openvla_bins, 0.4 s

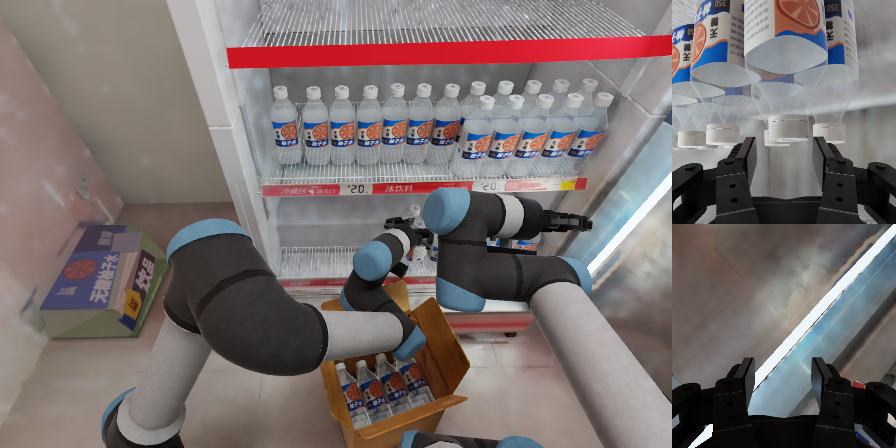R 439 1 659, 94 8 34, -33 -3 94, 40. L 227 5 967, 54 -26 80, -80 -43 40, 40. Camera 1216, -2 -67 -74

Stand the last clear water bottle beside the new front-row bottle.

128 128 128 128 128 128 121 128 128 128 128 128 128 120
